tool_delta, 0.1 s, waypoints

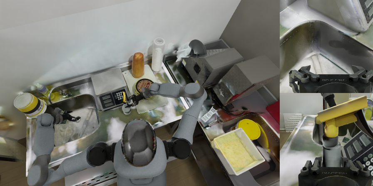R -142 1135 515, -87 42 -27, -30 0 96, 45. L -571 1201 455, 31 83 47, 84 0 -54, 101. Camera 1523, -1 87 49, 100 1 0

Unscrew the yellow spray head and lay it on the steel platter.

R499500503500500500455 L500500500500500500501
